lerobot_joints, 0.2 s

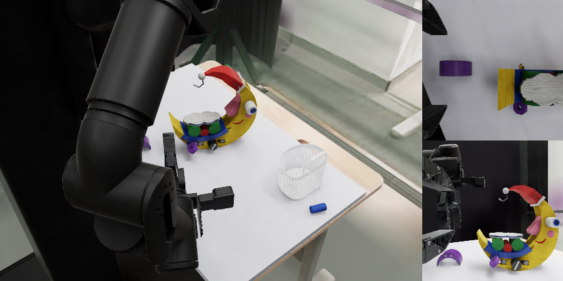R joints 50 -27 14 -95 -69 20 59, 68 -60 175, 50 87 1, 0 1 -100, 67. L joints 32 20 -14 -134 59 89 53, 94 143 97, 7 -3 -100, -38 -93 0, 107. Camera -320 -720 898, 45 58 -68, 79 -61 0
{"right_j1.pos": 49.6, "right_j2.pos": -26.9, "right_j3.pos": 13.8, "right_j4.pos": -95.4, "right_j5.pos": -68.7, "right_j6.pos": 19.7, "right_j7.pos": 59.0, "right_grip.pos": 62, "left_j1.pos": 32.2, "left_j2.pos": 20.1, "left_j3.pos": -14.3, "left_j4.pos": -133.9, "left_j5.pos": 59.4, "left_j6.pos": 89.2, "left_j7.pos": 52.9, "left_grip.pos": 99}

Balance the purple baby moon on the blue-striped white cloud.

{"right_j1.pos": 49.6, "right_j2.pos": -26.9, "right_j3.pos": 13.8, "right_j4.pos": -95.4, "right_j5.pos": -68.7, "right_j6.pos": 19.7, "right_j7.pos": 59.0, "right_grip.pos": 62, "left_j1.pos": 29.5, "left_j2.pos": 20.9, "left_j3.pos": -14.3, "left_j4.pos": -129.4, "left_j5.pos": 70.6, "left_j6.pos": 89.4, "left_j7.pos": 62.6, "left_grip.pos": 100}
